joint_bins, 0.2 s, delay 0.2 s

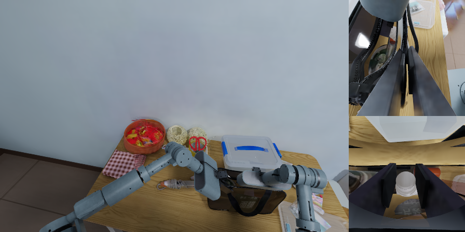R joints 141 -96 -81 -96 -9 94 -1, 624 -326 126, 39 -6 -92, -16 -99 0, 27. L joints -153 -110 145 -63 -47 63 42, 576 -208 179, -9 -70 -71, -100 10 3, 3. Base. Camera 258 1 823, 77 0 -64, 0 -100 -1

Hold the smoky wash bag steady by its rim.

130 131 126 131 130 131 130 66 128 128 128 128 128 128 128 1 128 128 128
